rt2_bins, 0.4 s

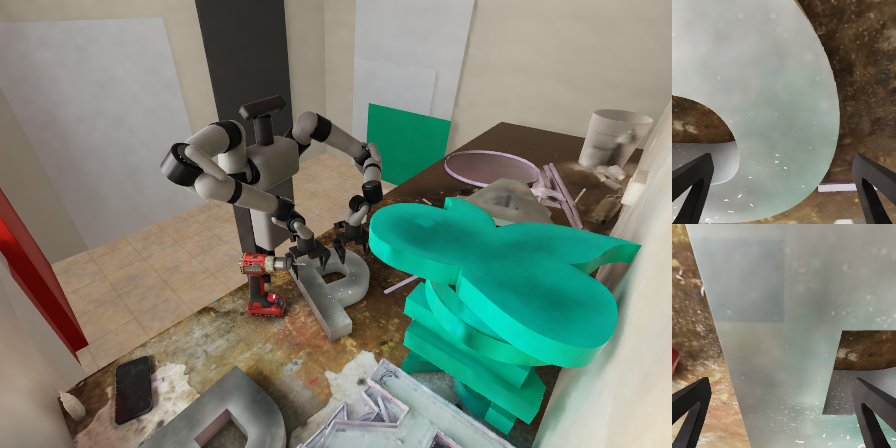R 270 -141 67, 17 -11 -98, 48 88 -1, 89. L 354 1 70, 13 -9 -99, 48 88 -1, 89. Camera 793 -752 804, -47 68 -56, 83 56 0

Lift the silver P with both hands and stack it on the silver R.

0 130 128 120 128 128 128 2 130 128 121 128 128 128 2
